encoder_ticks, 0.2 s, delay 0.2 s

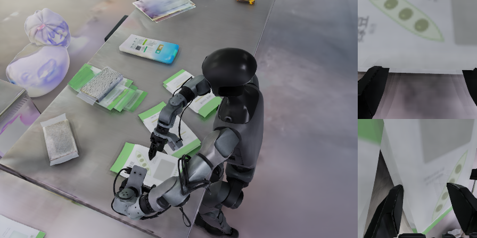R joints -77 -11 66 16 -33 -12 51, 237 150 38, 5 60 -80, 9 79 60, 50. L joints -54 80 -86 47 -65 -45 -79, 223 260 23, 5 -71 -70, -100 -7 0, 81. Camera -53 554 950, 25 -53 -81, -91 -42 0
1169,1921,2798,2229,1669,1911,2625,50,1428,2958,1065,2579,1313,1531,1148,81

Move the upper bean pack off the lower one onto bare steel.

1177,1915,2793,2203,1663,1914,2625,47,1442,2947,1066,2613,1297,1512,1122,81
